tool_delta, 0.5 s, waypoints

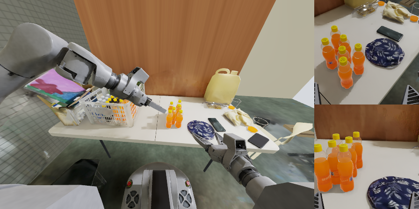R 272 416 332, -2 37 93, 100 1 2, 119. L 0 266 401, 61 67 43, 58 0 -81, 119. Base. Camera 600, 0 55 84, 100 -1 0

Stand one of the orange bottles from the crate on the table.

R500500500 B522491505
